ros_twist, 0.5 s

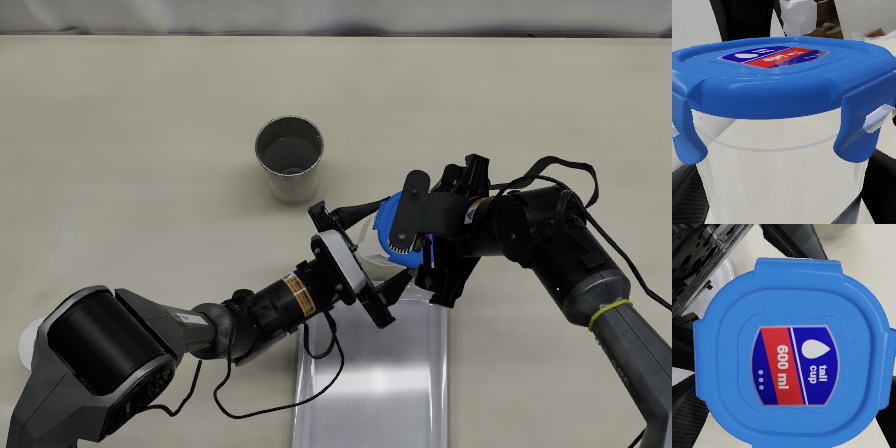R 332 -116 185, 28 32 -90, 95 -25 20, 87. L 345 -83 142, 59 -81 -7, -78 -54 -31, 76. Camera 16 -19 994, 37 1 -93, 3 -100 0

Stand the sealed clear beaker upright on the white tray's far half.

right_twist: {linear: {x: -0.002, y: 0.000, z: 0.000}, angular: {x: 0.00, y: 0.02, z: 0.00}}
right_gripper: {position: 0.060}
left_twist: {linear: {x: 0.001, y: 0.000, z: -0.001}, angular: {x: 0.01, y: 0.00, z: 0.00}}
left_gripper: {position: 0.099}
